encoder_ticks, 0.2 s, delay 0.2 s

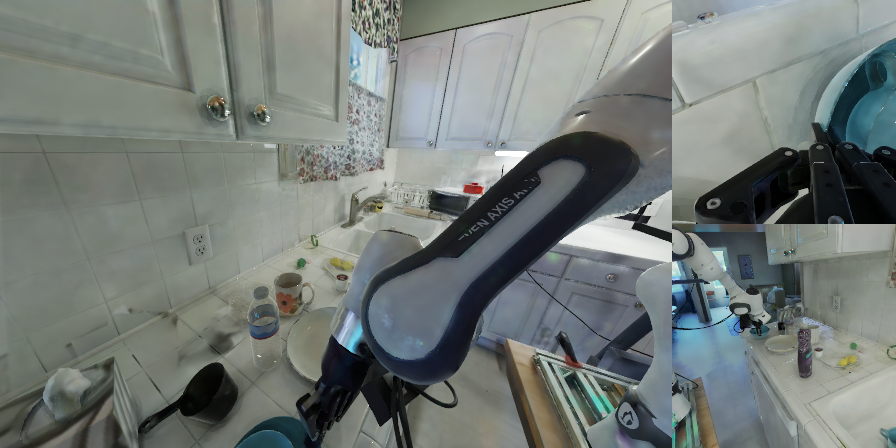R joints 16 15 10 -130 50 159 3, 536 278 43, 18 43 -88, 34 82 47, 3. Camera 433 445 471, 40 -85 -34, -90 -43 3
2232,2213,2157,566,2619,3858,2079,3

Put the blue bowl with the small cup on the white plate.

2208,2112,2114,527,2559,3773,2103,0
